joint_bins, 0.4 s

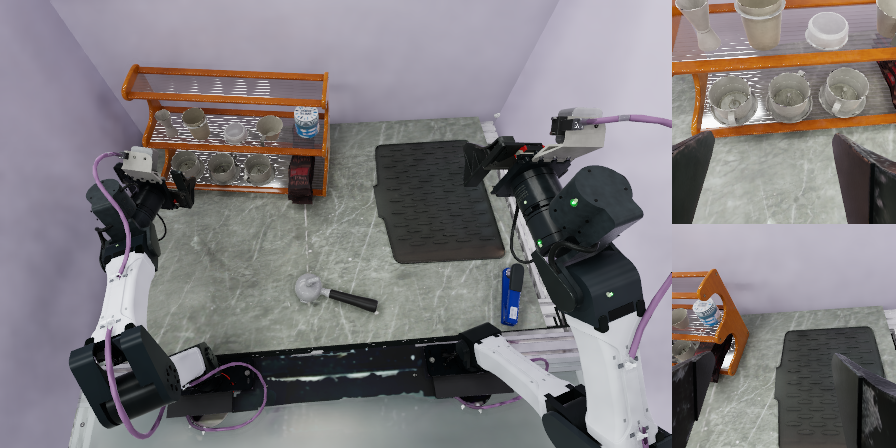R joints 17 53 89 -38 13 10, 257 -260 487, 100 6 -3, 5 -98 -17, 87. L joints 18 74 48 12 29 9, 409 355 242, 96 -20 -19, -21 -98 -2, 87. Camera -100 17 957, 45 -3 -89, -7 -100 0

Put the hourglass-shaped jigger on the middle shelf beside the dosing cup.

128 128 128 128 128 128 255 128 128 126 131 129 128 254
